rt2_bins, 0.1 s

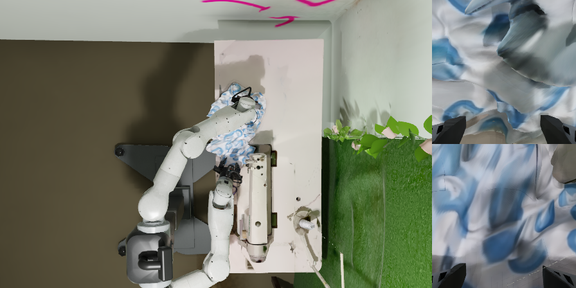R 331 337 66, 21 57 -80, 93 -37 -2, 50. L 421 655 49, 10 26 -96, -96 29 -3, 51. Camera 262 484 1988, 0 -3 -100, 100 -2 0

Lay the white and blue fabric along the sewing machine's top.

0 129 130 125 128 128 128 94 128 129 124 128 128 128 94
